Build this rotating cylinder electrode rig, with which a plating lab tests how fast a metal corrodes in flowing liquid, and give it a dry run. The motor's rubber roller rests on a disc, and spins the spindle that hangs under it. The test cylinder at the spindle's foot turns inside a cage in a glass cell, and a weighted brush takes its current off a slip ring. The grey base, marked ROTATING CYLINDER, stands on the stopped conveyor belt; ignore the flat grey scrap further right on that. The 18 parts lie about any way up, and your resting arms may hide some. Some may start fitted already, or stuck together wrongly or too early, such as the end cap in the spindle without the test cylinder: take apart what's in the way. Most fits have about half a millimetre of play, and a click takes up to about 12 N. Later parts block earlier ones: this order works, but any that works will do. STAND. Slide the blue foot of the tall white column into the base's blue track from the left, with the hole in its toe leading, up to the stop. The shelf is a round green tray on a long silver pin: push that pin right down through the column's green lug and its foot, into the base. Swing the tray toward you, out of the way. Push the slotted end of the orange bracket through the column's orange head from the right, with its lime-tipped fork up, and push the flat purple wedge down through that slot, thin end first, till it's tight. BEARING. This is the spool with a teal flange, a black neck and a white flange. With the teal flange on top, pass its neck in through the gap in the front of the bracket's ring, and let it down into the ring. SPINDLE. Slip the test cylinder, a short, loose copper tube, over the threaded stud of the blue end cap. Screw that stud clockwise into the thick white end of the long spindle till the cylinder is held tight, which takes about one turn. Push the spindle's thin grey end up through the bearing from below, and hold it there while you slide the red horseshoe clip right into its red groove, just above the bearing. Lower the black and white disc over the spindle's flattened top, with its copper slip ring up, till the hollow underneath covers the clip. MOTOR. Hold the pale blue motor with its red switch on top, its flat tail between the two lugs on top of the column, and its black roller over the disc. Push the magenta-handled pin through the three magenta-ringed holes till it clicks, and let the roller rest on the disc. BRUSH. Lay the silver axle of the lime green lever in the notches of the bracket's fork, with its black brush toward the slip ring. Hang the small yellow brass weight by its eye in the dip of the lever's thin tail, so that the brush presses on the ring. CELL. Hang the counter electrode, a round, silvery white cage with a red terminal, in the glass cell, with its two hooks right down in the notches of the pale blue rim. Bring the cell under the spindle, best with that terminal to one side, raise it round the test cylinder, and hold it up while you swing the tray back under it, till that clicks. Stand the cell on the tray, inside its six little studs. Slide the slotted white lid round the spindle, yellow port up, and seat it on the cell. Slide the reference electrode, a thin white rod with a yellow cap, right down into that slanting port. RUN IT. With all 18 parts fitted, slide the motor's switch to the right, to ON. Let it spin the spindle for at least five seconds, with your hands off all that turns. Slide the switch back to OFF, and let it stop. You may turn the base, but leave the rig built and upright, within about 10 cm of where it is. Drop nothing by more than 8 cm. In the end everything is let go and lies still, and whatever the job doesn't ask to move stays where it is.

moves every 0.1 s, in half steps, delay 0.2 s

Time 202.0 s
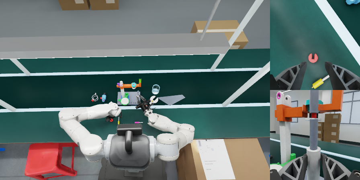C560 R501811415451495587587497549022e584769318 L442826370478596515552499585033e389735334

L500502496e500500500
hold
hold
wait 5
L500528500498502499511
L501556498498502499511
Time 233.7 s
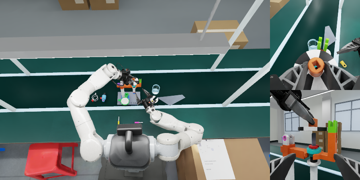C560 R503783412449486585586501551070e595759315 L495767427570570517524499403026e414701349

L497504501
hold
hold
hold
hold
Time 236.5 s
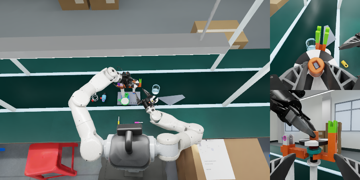C560 R503783412449486585586501551070e595759315 L495776427571568517523500403026e414706350

L500512500
L500500500
L500500500
hold
hold
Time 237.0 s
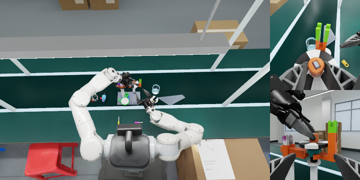C560 R503783412449486585586501551070e595759315 L495777428571568517523500403026e414706350

hold
L500504500
L498506499
L498508499
L500510500
L500510500
L500508500
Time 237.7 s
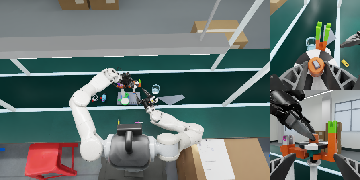C560 R503783412449486585586501551070e595759315 L495778428571568517523500403026e414707351

L500504500
L500504500
L498504499
L499504497
L499504497
L498504499
L500500500
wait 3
L500500500500500500514
L500500500500500500510
L500500500500500500508
hold
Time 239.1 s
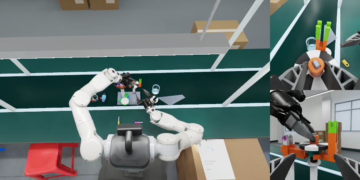C560 R503783412449486585586501551070e595759315 L495778428571569517523500403035e414706350

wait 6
L478480495
L457460490
L445452467503492499500
L444460439503484499500
L447484414502476497507
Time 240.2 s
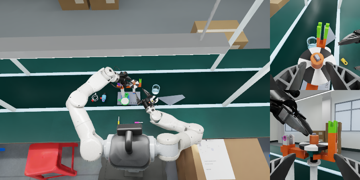C560 R503783412449486585586501551070e595759315 L487772426570568520526501403035e406704344

L452504400503468495507
L440546414504462493500
L429574438506458494500
L419594457504454493500
L421592465505456491500
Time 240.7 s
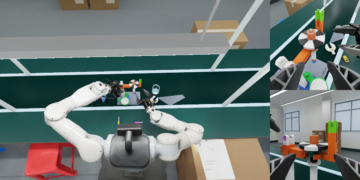C560 R503783412449486585586501551070e595759315 L468777409561564547558504418041e383705324

L417596468504456493500
L415596471506454494500
L415596471506454494500
L414598470504454493500
L414600482504456493500
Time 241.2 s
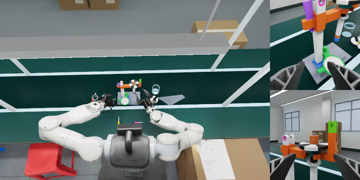C560 R503783412449486585586501551070e595759315 L445801403539556573587504450041e375718314

L414604494505458496500
L421608515504462497500
L425610532502468497500
L436592542504476497500
L448578540503482499500
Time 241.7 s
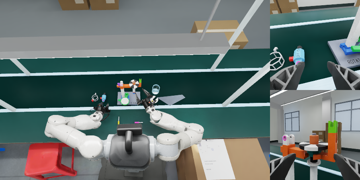C560 R503783412449486585586501551070e595759315 L424827404513551585599500485041e379729321

L465554533502486501500
L474538522502490501500
L488516514
L495504504
L503498504
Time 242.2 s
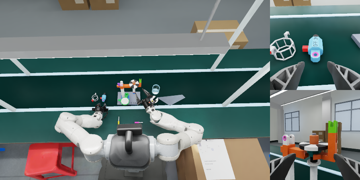C560 R503783412449486585586501551070e595759315 L416841410504550586600500496041e386739329

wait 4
L503512524501502498500
L504524546499504497500
L500522546
L497516535
L498516524
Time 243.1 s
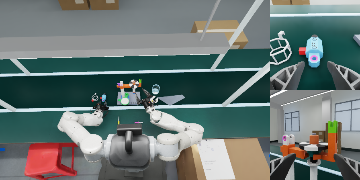C560 R503783412449486585586501551070e595759315 L417844417506550586600498494041e389742331

L499514522
L498508512500500500460
L498502503500500500460
L497502498499500502473
L498502499499500502479
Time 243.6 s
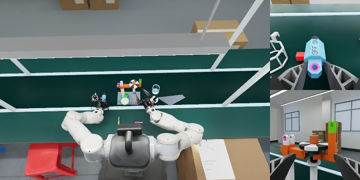C560 R503783412449486585586501551070e595759315 L417846422506550586600498494022e392745333

L498502499500500500479
L498502499500500500479
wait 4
L499472497
L499442497
L510406503509504505490
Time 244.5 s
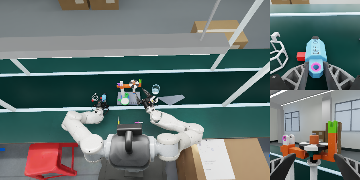C560 R503783412449486585586501551070e595759315 L416845421505551586600499494022e391743333

L519394499514508512490
L528382490522514522490
L537374486532518529490
L541390484535520531490
L540410481536520534490
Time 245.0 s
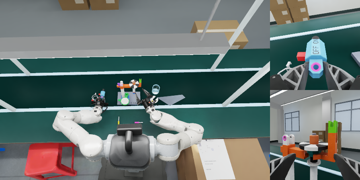C560 R503783412449486585586501551070e595759315 L419818419505537593597518487022e385731330

L537430479537520536490
L538442480537520536490
L536452481537520536490
L534458480537520536490
L531460481538518539490
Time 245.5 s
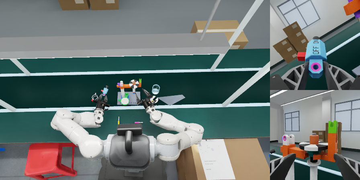C560 R503783412449486585586501551070e595759315 L429800414516507598582555483022e385728331

L533462482538518539490
R490500497500496491500 L533462482538520539490
R482500492500492484500 L530462482538520539490e488516484
R475496488499488477500 L530462482537518536490e483516477
R469496485499484472500 L525460484537516536490
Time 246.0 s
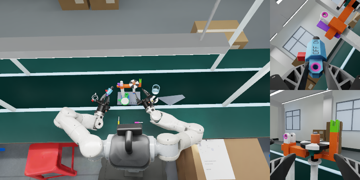C560 R502784411446489584584496553070e595758315 L438790409537482591553585495022e387731333

R461494480500480463496 L530458482539518537490
R451496477499476456500 L530458482539520537490
R447490475498474453495 L532466483539520537490e488500484
R449490476499476452500 L532472483540518538490e486504481
R449488476501476453500 L525498484539516537490
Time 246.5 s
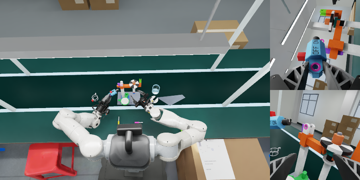C560 R491785406432514572566470568066e597752319 L447781403561470574522595521022e386731332

R445490476500474454500 L529514484539518537490
R445488476500474454495 L527536485533516535490
R446488477500474454495 L523548488527514529490e513536505
R445488476500474454500 L516540491518512521490e503534495
R446490477500474454500 L505524498513506514490
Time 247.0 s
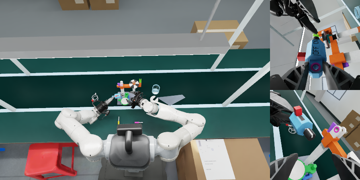C560 R479785399431547556530449580060e592745330 L455787398580473553497587549022e388734333

R453490481500478459500 L504508500508502507490
R463492489502482464500
R473494492501486473500 L502496501e490512485
R481496497501492482500 L502496501e487514482
R491498500500496491500 L498496503
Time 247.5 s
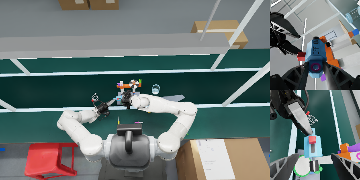C560 R468784394442570543496445584060e581737345 L456790397583476549493584554022e388738332

hold
hold
hold
hold
hold
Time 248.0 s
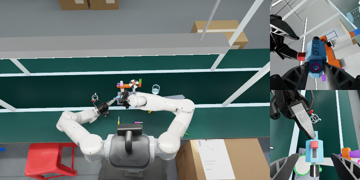C560 R467784394445572542493446584060e578734348 L456790397583475550493584554022e387739331

hold
hold
R489522512
R475542525501496498500
R477546521
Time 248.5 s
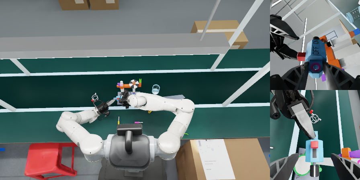C560 R466785395444571542493445583060e577734348 L456790398583475550493584554022e387740330

R482534515
R491518509497502501460
R498506503499500502460
R500500500500500500460
R499502497500500500463
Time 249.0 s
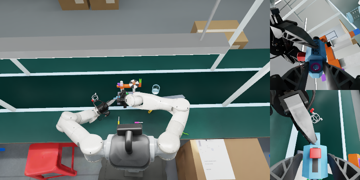C560 R462792398444572541491445583038e572736350 L456790397583475550493584554022e387740330

R499502497500500500463
R499502497500500500463
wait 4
L500498500501500498514
L500498500501500498514
L500500500500500500512
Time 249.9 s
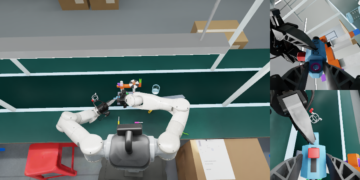C560 R462792398444572541491445583038e572737350 L455790397583475550493584554023e387740330

R502494505 L501504498
R502494505 L501504498
R500494504
R501496503
hold
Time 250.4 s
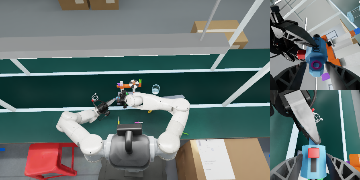C560 R462792398444572541491446583038e572737350 L455790398583474550493584554035e387740330

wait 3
L480506487
L457512474
L446518470
L449516472
L469510485e486512476
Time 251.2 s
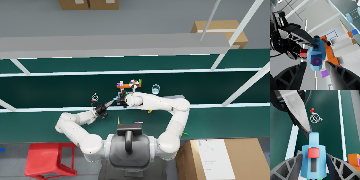C560 R462792398444572541491445583038e572737350 L449792393583474550494584554035e385741328

L489504496e491508484
L498496503
hold
hold
hold
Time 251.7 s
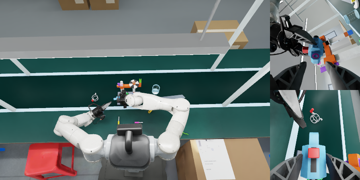C560 R462792398444572541491445583038e572735350 L445793391583475550493584554035e383741324

R502482508496500500490 L505506498491500500500
R506464515491502500490 L513514493482500499500
R511442526489504499490 L519522486471500498500
R512434527486502497490 L525526484465500497500
R518420554472504496490 L535534478455500495500e485492478
R529414576460508494490 L542542473447502493500e485490478
R538410596456512494490 L544542470445502492500
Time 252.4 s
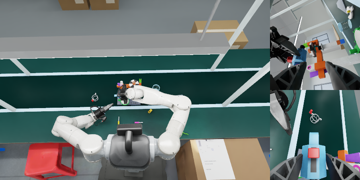C560 R465779402447580528490462592038e568726353 L450800389582489556494596528035e381739322

R540418597453512494490 L544542470444500494500
R538462588460512494490 L544542470443500496500
R534502576467512493490 L545542468444502494500
R525522550473508494490 L544540470444502494500
R520516538484508496490 L544542470444502494500
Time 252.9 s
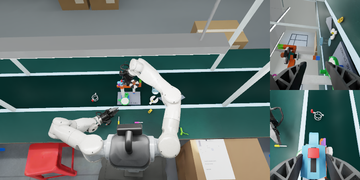C560 R473765422452588498496500600038e549713358 L461812381582515555499597475035e379736320

R513510521492506498490 L546540471444502494500
R507506508 L546544471443502496500
R504504500 L546542471446502495500
R501504498 L544542470446502495500
R501504498 L542544470443502496500
